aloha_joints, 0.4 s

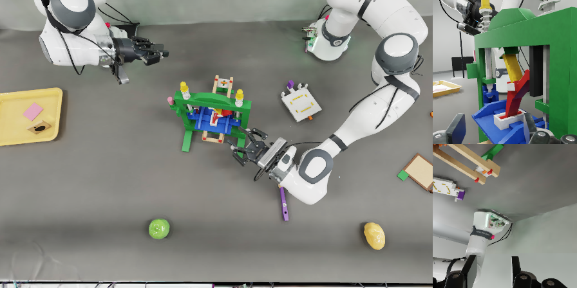R joints 15 -27 9 -153 67 105 45, 230 -175 323, -38 78 -50, -83 -52 -17, 36. L joints -159 -86 113 -75 -15 100 112, 501 71 190, -64 -77 1, -77 64 0, 60. Camera 827 39 1061, -32 -4 -95, 0 100 -4
[-2.775, -1.496, 1.981, -1.309, -0.266, 1.751, 1.953, 0.70, 0.265, -0.465, 0.165, -2.673, 1.169, 1.828, 0.789, 0.42]

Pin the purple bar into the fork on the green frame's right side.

[-2.775, -1.496, 1.981, -1.309, -0.266, 1.751, 1.953, 0.71, 0.225, -0.434, 0.111, -2.763, 1.428, 1.965, 0.752, 0.42]
